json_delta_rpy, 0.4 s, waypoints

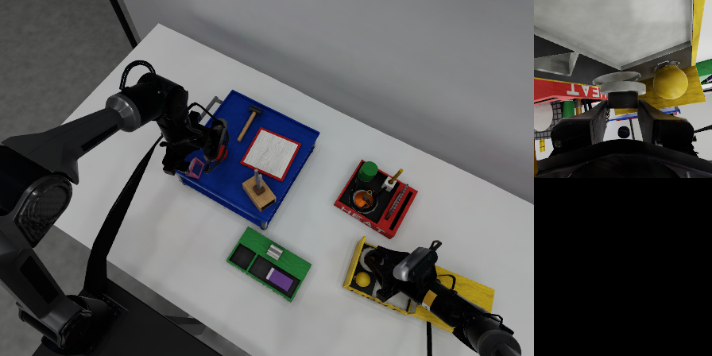R 414 -137 65, 26 83 -50, -91 38 16, 34. L 373 324 149, 0 0 -100, 97 23 0, 58. Camera 167 1 835, 34 20 -92, 52 -86 0

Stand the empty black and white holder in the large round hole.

{"right": {"position": {"x": -0.5, "y": -0.3, "z": -8.1}, "rotation": {"roll": 0.2, "pitch": -0.1, "yaw": 0.1}, "grip": 0.00}, "left": {"position": {"x": 0.0, "y": 0.0, "z": 0.1}, "grip": 0.59}}
